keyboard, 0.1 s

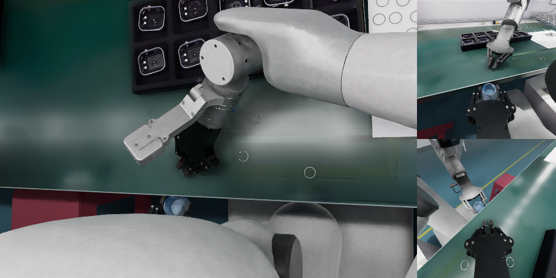R -329 688 -2, -57 59 -57, -70 0 71, 12. L -364 716 -76, 21 42 88, 98 -3 -22, 42. Camera 702, -39 92 6, 92 39 0

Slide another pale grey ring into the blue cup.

R> a2 s3 q1 L> x42
